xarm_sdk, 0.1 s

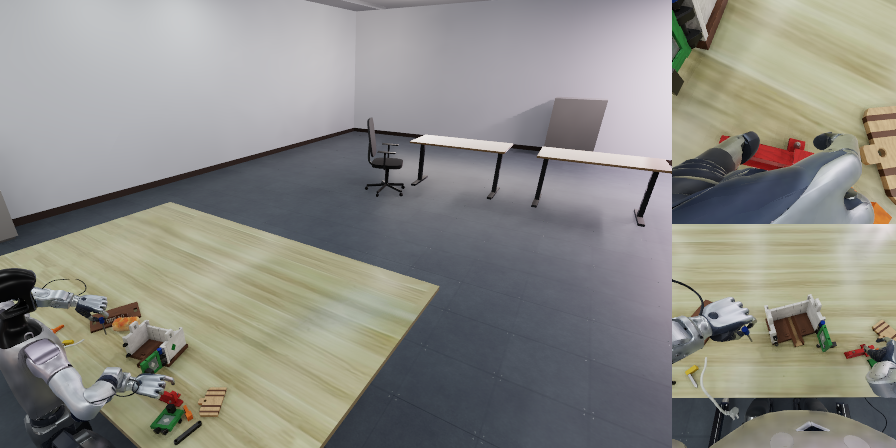R 245 -260 82, 65 18 -74, 42 -90 15, 39, tips -2 70 136, 0 123 134, -11 81 87, -26 81 86, -39 85 77. L 247 129 189, 10 -8 -99, 73 -67 13, 15, tips 4 82 132, 2 112 132, 12 82 88, 27 82 88, 40 85 79. Camera -206 -1270 1109, 76 50 -41, 55 -84 0
right.set_servo_cartesian([244.7, -260.0, 82.0, 168.5, -41.1, 32.7])
right.set_gripper_position(359)
right.move_thumb(-2.3, 70.3, 135.8)
right.move_index(-0.4, 122.9, 133.6)
right.move_middle(-11.5, 80.7, 86.5)
right.move_ring(-26.4, 81.3, 85.7)
right.move_little(-39.3, 84.9, 76.8)
left.set_servo_cartesian([246.8, 128.6, 189.3, 172.7, -0.3, 47.7])
left.set_gripper_position(142)
left.move_thumb(3.6, 81.7, 131.6)
left.move_index(2.3, 111.7, 132.4)
left.move_middle(11.7, 81.7, 87.9)
left.move_ring(26.8, 82.0, 88.0)
left.move_little(40.1, 85.5, 79.3)

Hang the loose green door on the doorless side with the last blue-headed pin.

right.set_servo_cartesian([223.9, -289.8, 70.2, 168.8, -35.4, 27.1])
right.set_gripper_position(396)
right.move_thumb(-2.3, 70.4, 135.8)
right.move_index(-0.4, 122.8, 133.6)
left.set_servo_cartesian([246.7, 128.5, 189.3, 172.8, -0.3, 47.7])
left.set_gripper_position(0)
left.move_thumb(3.5, 81.5, 131.6)
left.move_ring(26.8, 82.0, 88.1)
